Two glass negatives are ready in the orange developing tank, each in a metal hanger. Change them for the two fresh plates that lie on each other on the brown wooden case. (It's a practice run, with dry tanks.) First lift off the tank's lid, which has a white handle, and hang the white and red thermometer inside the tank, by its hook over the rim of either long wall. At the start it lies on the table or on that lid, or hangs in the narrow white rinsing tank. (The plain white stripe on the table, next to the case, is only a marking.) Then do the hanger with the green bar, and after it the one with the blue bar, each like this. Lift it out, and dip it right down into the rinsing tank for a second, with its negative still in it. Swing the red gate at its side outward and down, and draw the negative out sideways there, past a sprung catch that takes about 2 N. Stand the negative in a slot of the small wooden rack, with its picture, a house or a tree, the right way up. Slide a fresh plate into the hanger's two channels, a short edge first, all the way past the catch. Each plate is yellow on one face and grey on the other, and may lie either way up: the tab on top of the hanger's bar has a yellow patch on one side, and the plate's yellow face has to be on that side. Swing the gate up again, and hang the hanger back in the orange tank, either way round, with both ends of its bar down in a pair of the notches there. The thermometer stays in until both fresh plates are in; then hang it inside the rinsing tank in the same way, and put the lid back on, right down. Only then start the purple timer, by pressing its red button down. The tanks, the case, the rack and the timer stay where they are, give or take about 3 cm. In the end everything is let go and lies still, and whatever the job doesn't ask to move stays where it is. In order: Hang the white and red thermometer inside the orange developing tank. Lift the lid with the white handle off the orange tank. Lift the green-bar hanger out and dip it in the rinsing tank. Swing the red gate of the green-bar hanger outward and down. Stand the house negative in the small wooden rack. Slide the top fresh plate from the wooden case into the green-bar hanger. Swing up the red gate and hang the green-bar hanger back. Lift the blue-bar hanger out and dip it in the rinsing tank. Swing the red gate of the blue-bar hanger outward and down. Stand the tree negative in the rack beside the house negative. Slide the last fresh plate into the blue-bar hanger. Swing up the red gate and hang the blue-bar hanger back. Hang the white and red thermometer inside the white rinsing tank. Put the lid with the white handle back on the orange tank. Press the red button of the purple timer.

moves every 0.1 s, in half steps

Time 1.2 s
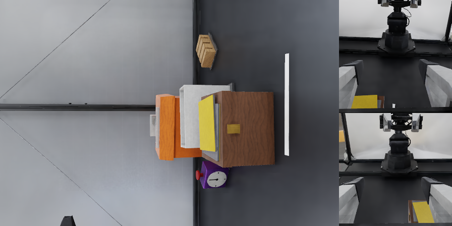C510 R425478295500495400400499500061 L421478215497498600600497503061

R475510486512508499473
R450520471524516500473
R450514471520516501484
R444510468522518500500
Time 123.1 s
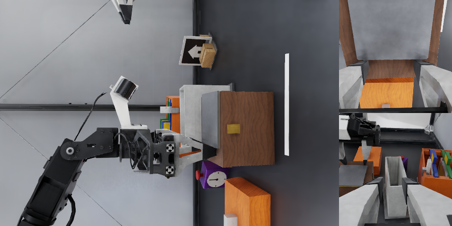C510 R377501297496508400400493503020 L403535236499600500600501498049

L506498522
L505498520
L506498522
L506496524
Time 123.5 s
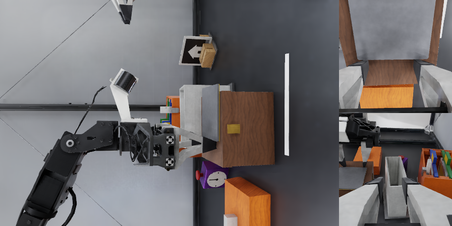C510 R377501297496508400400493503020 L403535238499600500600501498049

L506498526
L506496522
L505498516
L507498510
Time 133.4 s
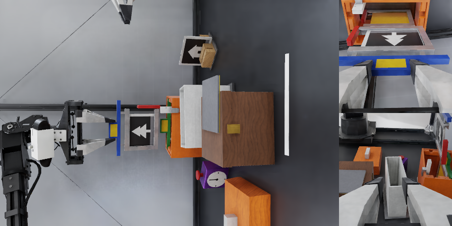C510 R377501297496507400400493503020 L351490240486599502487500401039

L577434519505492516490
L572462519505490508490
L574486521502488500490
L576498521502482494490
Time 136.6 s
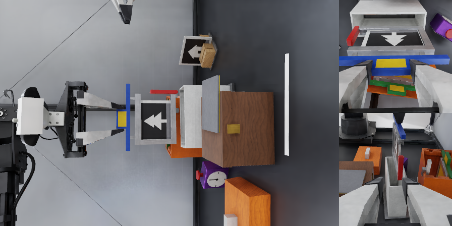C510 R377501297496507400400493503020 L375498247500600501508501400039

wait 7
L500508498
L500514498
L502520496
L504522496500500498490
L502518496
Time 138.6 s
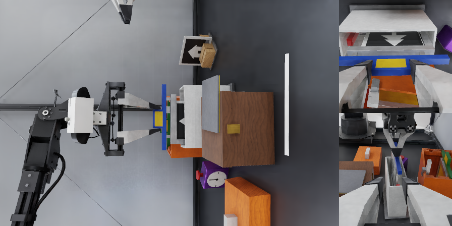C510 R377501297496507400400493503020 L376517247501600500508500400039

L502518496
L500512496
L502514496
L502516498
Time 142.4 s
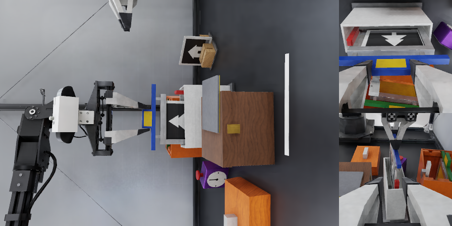C510 R376501292496510401400493503020 L376510247501600499508499400039

R495496426508500499500 L502424504
R495496422508500497500 L504418504504500506490
R497494428506500498500 L504426504502500506490
R503494432506500498500 L516424501503502510490
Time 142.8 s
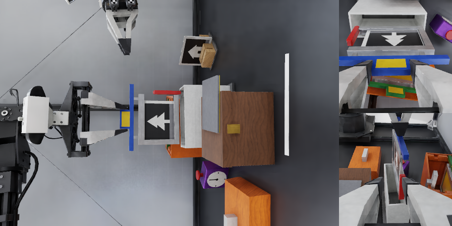C510 R376501280496515401400494503020 L375499247499600500510500400039

R506494435506500498500 L524422498501504516490
R508494437 L532422500501506516490
R508494447504498498500 L530430502503506514490
R509494455 L523446490504508506490
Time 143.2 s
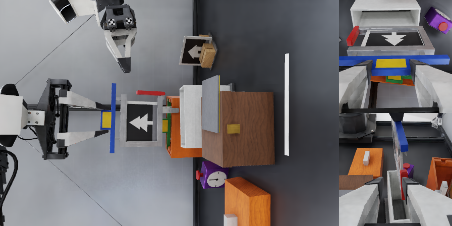C510 R378501270497518402400495502020 L378490247493600498507498400039

R509494459504500498500 L517460483504510498490
R510492465 L517466479506510494490
R508492469 L514470477506510494490
R504492474 L508472477504508494490
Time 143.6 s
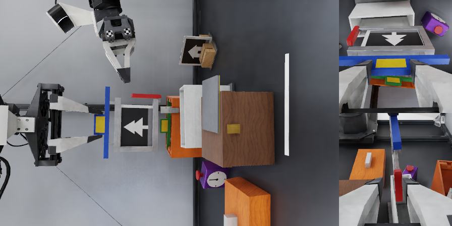C510 R379501265497520402400496502020 L381488245497600499503499400039

R506492476 L507476481504506496490
R506492477500500502500 L507478481504506496490
R506492477502498500500 L509478483504506496490
R506492477 L507476483504508496490
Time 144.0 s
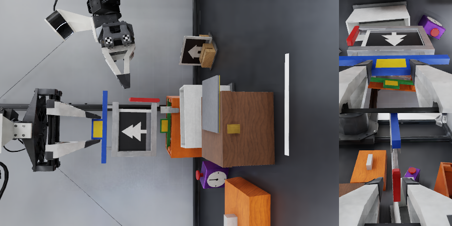C510 R380501263497520402400497503020 L382487243500600499501499400039

R503492484 L507478487504506498490
R501492488 L505480490
R499492492 L506482494
R500492494 L504484496
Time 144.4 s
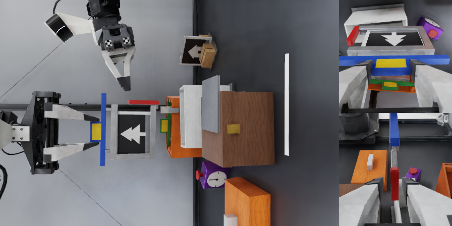C510 R381501261497521402400497502020 L382486241501600499500499400039

R500490494 L504482496
R502492494 L504482496
R502492496 L502486496
R502496498 L502490498
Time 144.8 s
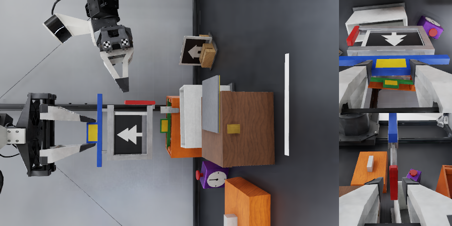C510 R381500261497521402400497502020 L382485241501600500499500400039

hold
hold
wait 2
R499502488
R499504480
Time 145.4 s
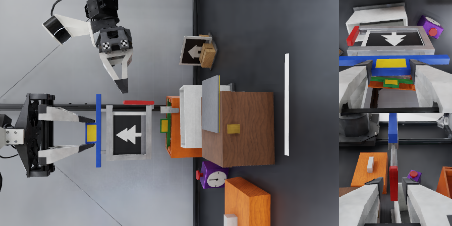C510 R381500260498520402400497502020 L382484241501600501499501400039

R498508474
R499508482
R499506486
R497506486
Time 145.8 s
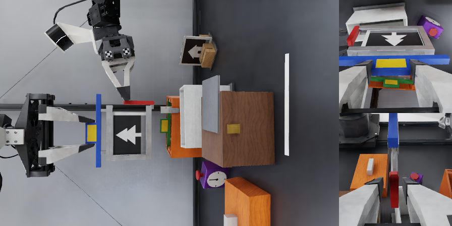C510 R381501256498520402400497502020 L382484241501600501499501400039

R497508484
R499506484498500502500
R499506484
R499502488
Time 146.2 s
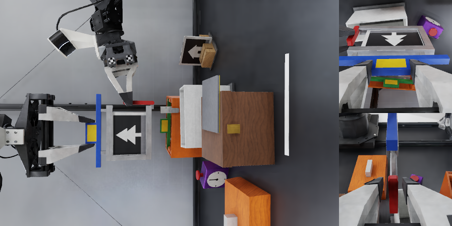C510 R381502254498520402400497502020 L382484241501600501499501400039

R500502494
hold
hold
hold
R498502500500500502487
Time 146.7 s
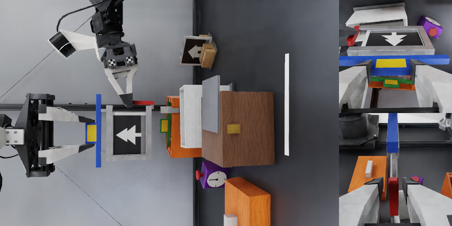C510 R381502253498520402400497502017 L382484241501600501499501400039

R498502500500500502487
R498502500500500500493
hold
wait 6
R499502516
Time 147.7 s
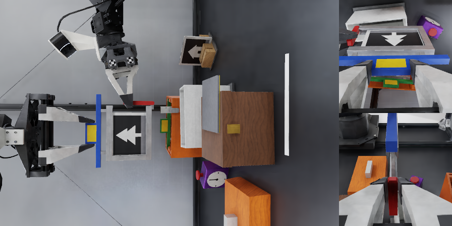C510 R381502253498519402400497502010 L382484241501600500498500400040

R500506530502502502500
R501512542
R499518550
R495528550 L498502494
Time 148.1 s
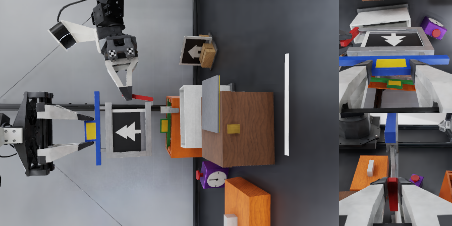C510 R381502258498518402400496501010 L383484242501600502497502400040

R495540550 L496502494
R497548544 L494502494
R497556538506502500500 L496502494
R496558530506502498500 L496502496
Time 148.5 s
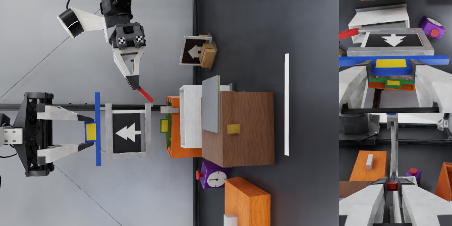C510 R381505262498516401400494501010 L383484241501600501498501400039

R498560524508502497500 L496500496
R499556520508502495500
R501546518508502495500
R503544514510502497500
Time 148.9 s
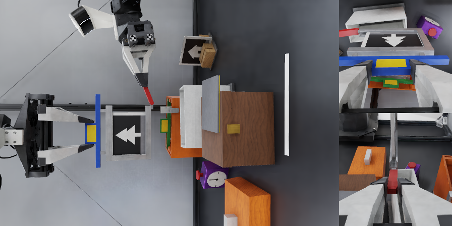C510 R380509264497515401400494502010 L383484241501600500498500400039

R503546512510502497500 L500502504
R505546510510502495500
R507546510508500495500
R507546510508500495500
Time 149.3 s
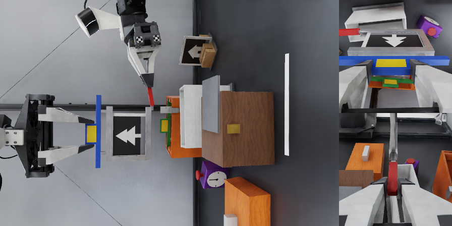C510 R380512264497516401400494502010 L382484240501600500498500400040

R509542511508500495500 L504500504
R509534511510500495500 L502502504
R509528511508500495500 L502500504
R509526509508500495500 L502500502
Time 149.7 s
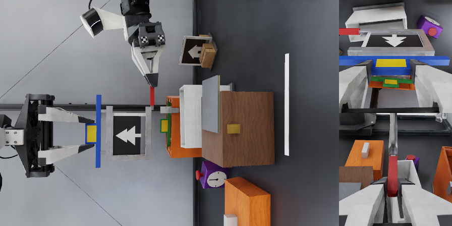C510 R380514264497516401400494502010 L382484241501600500498500400039

R509526509508500495500
R509522509508500497500
R509520509506500498500
R506514506
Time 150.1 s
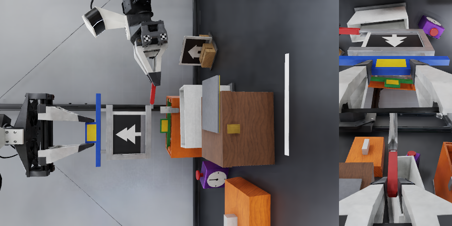C510 R380516264497518402400495503010 L383484241501600501498501400039

R506512504
R504510504
R504506502
hold
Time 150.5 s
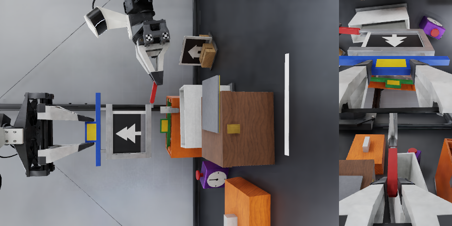C510 R380517265497519402400495503010 L383484241501600502498502400039

hold
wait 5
R500500502500500500515
R500498502500500500515
R498494500498500500510
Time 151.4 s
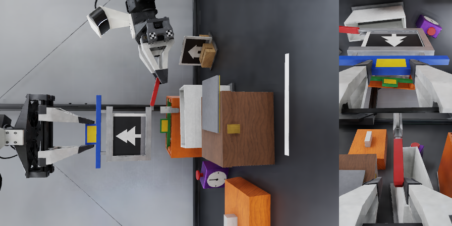C510 R381519265497521402400496502023 L382484240500600500498500400039

R496490496 L502500504
R496492496 L502500504
R496492496 L504500506
R498492496 L502500504
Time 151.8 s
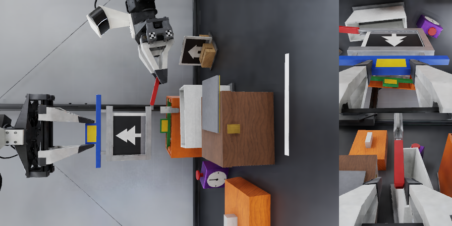C510 R381519265498521402400496502023 L382484241501600500498500400039

R497452492500504504500 L504500502
R497410490503506508500
R501390458501504508500
R507402429499500508500
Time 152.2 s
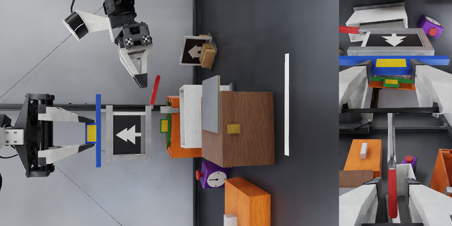C510 R380507262494523403400494505023 L382484241501600501498501400040

R507436429
R506460445
R499478460
R498488468
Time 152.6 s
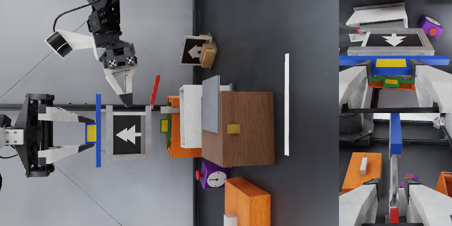C510 R381502253494522403400492504023 L382484241501600501498501400040

R500492474
R502492476
R502490476
R502492476
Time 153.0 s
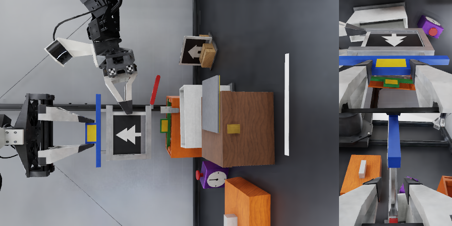C510 R380502250494522403400492504023 L382484241501600501498501400040

R502492476
R503490480
R503490486
R503490492
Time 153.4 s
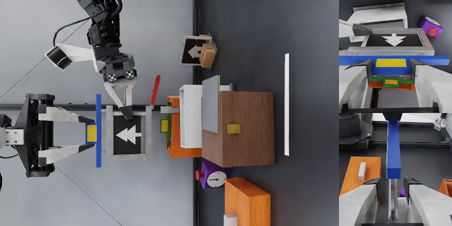C510 R380502248494522403400492504023 L382484241501600501498501400040

R504490494
R504490494
R504490494
R504492494
R502494496
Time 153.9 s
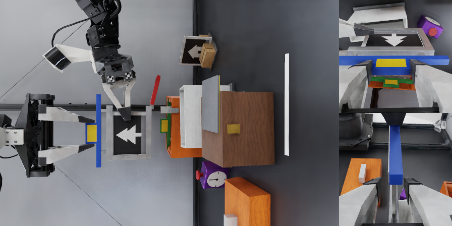C510 R381501247494522403400492504023 L382484241501600501498501400040

R502496498
hold
hold
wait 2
R500500500500500500477
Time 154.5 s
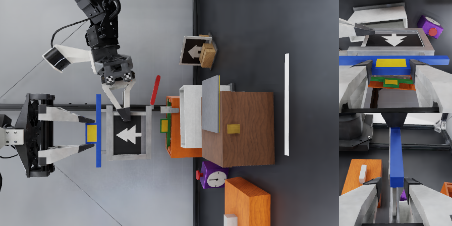C510 R381501247494522403400492504023 L382484241501600501498501400040

R500500500500500500477
R500500500500500500489
hold
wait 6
R499500512
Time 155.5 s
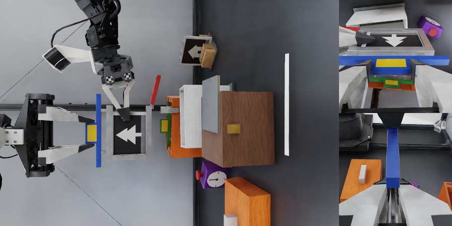C510 R381501247494522403400492504004 L383484241501600501498501400039

R498500524500498498498
R497500546
R498500564
R497502578 L496500498
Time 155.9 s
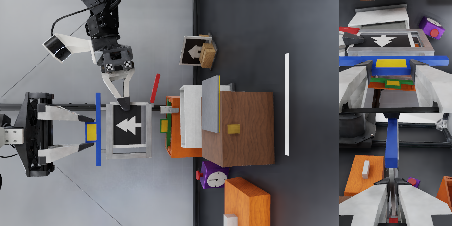C510 R381501253496522402400493503004 L383484241501600501498501400039

R498500586 L496500498
R500500588
R500500588
R500500590
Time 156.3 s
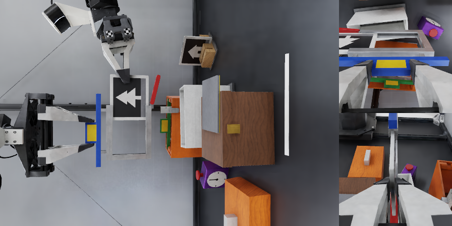C510 R381501265496522403400492503004 L383484241501600501498501400039

R500502592500504498498
R500504584
R483516573500520498498
R463530567500536496498 L504504504
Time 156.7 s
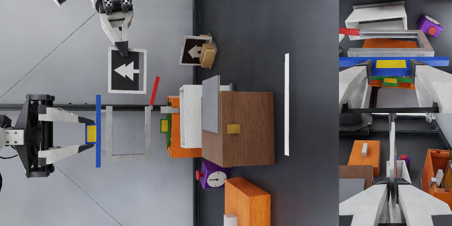C510 R379500280490521403401491509004 L382484240500600501499501400039

R452538553502546494498 L506502504
R445542542501550492498 L508502503
R444542534499552492498 L506504504
R448544530499550490498 L504504502
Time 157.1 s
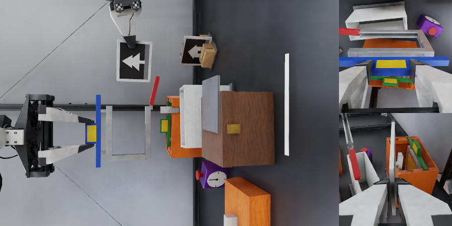C510 R369504286462519409407491537004 L382484241501600501499501400039

R450550530501550488498 L504502502
R450552532501550488498
R450558532501550488498
R450562532499550490498
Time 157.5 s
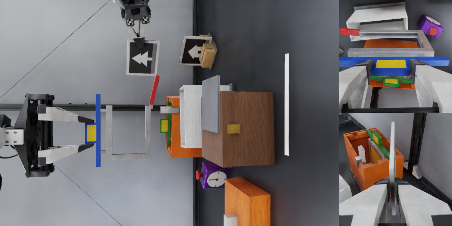C510 R361509290441519421419493559004 L382484241501600501499501400039

R460576529499540492498
R472590526501532492498
R480592523504524494498
R489566519504514496498
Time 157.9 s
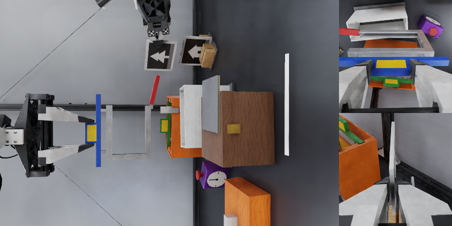C510 R355520293427520435433497574004 L382484241501600501499501400039

R497556514504506498498
R503554512
R505554512
R507548512
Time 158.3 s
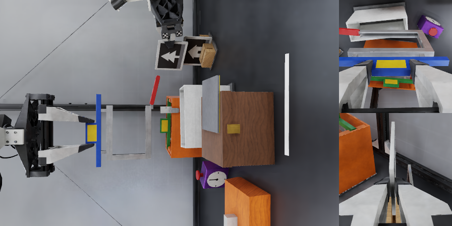C510 R353528293425520437435497576004 L382484241501600501499501400039

R507544512
R509538511
R509534511
R509530509
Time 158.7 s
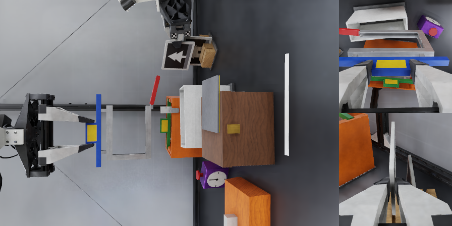C510 R353533293425521437435497576004 L382484241501600501499501400039

R509532509
R507530510
R507522508
R507516510
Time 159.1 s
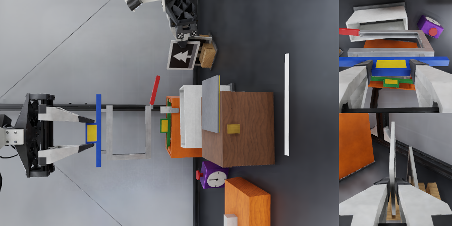C510 R354536294425521437435496576004 L382484241501600501499501400039

R507512508
R507510508
R507510510
R505510508
R505510508
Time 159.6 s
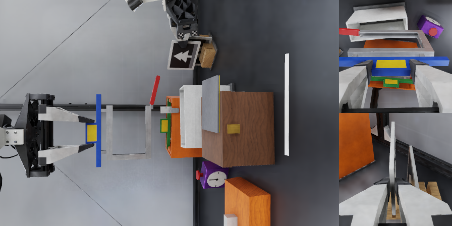C510 R354536294425521437435497576004 L382484241501600501499501400039

R505508508
R502504506
R500502504
hold
